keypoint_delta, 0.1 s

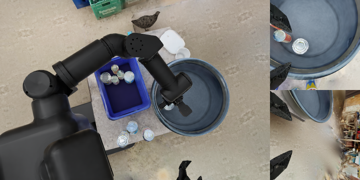R 363 908 -334, 68 59 42, 53 -1 -85, 95. L 221 965 36, 13 98 -15, -78 0 -62, 95. Camera 1113, 1 99 12, 100 -1 0

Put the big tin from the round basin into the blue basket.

L510518490501500505494501499
